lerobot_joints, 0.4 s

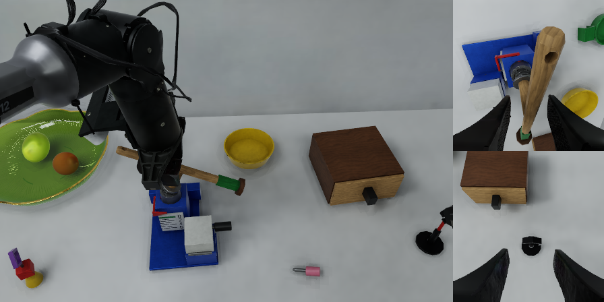R joints -6 69 -33 22 29 -30, 282 -293 122, 58 6 -81, 12 -99 0, 47. L joints -23 108 -90 -1 65 -112, 371 105 137, 16 -8 -98, 98 -7 17, 37. Camera 8 25 540, 69 0 -72, -3 -100 -3
{"right_j1.pos": -5.8, "right_j2.pos": 68.9, "right_j3.pos": -33.5, "right_j4.pos": 22.4, "right_j5.pos": 28.9, "right_j6.pos": -29.9, "right_grip.pos": 47, "left_j1.pos": -23.2, "left_j2.pos": 107.6, "left_j3.pos": -90.3, "left_j4.pos": -1.5, "left_j5.pos": 65.4, "left_j6.pos": -111.6, "left_grip.pos": 37}

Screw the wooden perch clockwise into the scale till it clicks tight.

{"right_j1.pos": -5.8, "right_j2.pos": 68.9, "right_j3.pos": -33.5, "right_j4.pos": 22.4, "right_j5.pos": 28.9, "right_j6.pos": -29.9, "right_grip.pos": 49, "left_j1.pos": -23.5, "left_j2.pos": 110.5, "left_j3.pos": -92.1, "left_j4.pos": -1.7, "left_j5.pos": 66.9, "left_j6.pos": -111.0, "left_grip.pos": 33}
